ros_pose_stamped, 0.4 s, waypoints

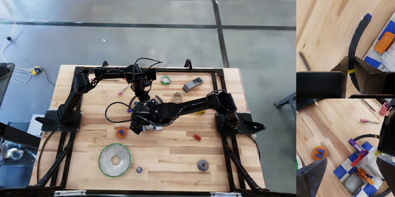R -9 50 173, 39 48 -79, 81 -58 5, 79. L 170 66 48, 1 -1 -100, -84 -54 0, 9. Camera -314 6 1024, 42 0 -91, 1 -100 1
right_pose: {position: {x: -0.0092, y: 0.0501, z: 0.1729}, orientation: {x: -0.837, y: -0.437, z: -0.302, w: 0.128}}
right_gripper: {position: 0.0786}
left_pose: {position: {x: 0.1697, y: 0.0662, z: 0.0482}, orientation: {x: 0.878, y: -0.479, z: 0.004, w: 0.001}}
left_gripper: {position: 0.0092}

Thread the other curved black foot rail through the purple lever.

right_pose: {position: {x: -0.0092, y: 0.0502, z: 0.1729}, orientation: {x: -0.837, y: -0.437, z: -0.302, w: 0.128}}
right_gripper: {position: 0.0798}
left_pose: {position: {x: 0.1639, y: 0.0731, z: 0.0475}, orientation: {x: 0.896, y: -0.443, z: 0.002, w: -0.003}}
left_gripper: {position: 0.0000}
